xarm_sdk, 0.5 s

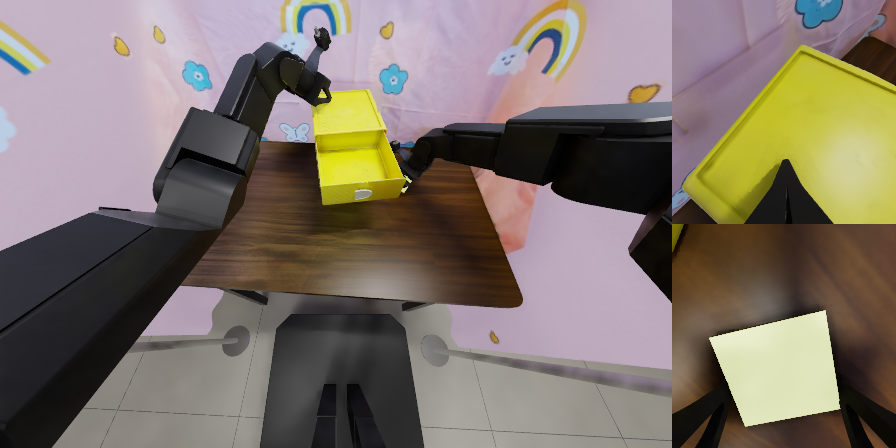R 686 -214 14, 11 11 -99, 67 -75 -1, 82. L 793 47 234, 51 -58 -63, -75 -66 -1, 0. Base. Camera 220 24 512, 50 0 -86, 0 -100 0
right.set_servo_cartesian([685.5, -214.5, 14.2, -179.3, -8.8, 41.7])
right.set_gripper_position(694)
left.set_servo_cartesian([792.8, 46.6, 233.5, -178.7, -50.7, -50.0])
left.set_gripper_position(0)
base.move(0.0, 0.0, 0.0)

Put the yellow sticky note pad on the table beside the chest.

right.set_servo_cartesian([685.6, -213.5, 14.2, -179.2, -8.8, 41.8])
right.set_gripper_position(793)
left.set_servo_cartesian([789.0, 46.4, 218.5, -180.1, -49.3, -48.8])
